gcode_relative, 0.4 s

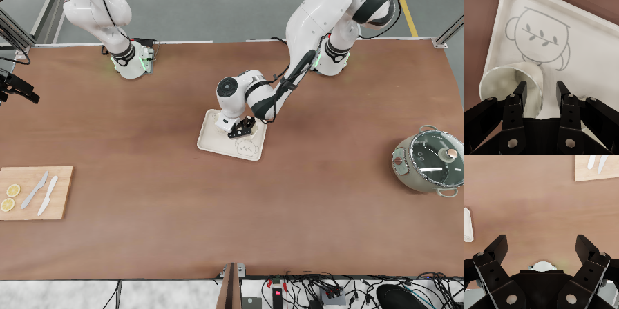R 503 -565 488, -3 2 -100, -9 -100 -2, 88. L 409 55 71, -3 15 -99, 16 -97 -16, 42. Camera 862 20 1039, -33 -1 -94, 0 100 -1

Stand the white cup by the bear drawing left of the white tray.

T2 G91 G1 X-0.4 Y-0.2 Z-0.7 A0.3 B0.0 C0.0 S1.8
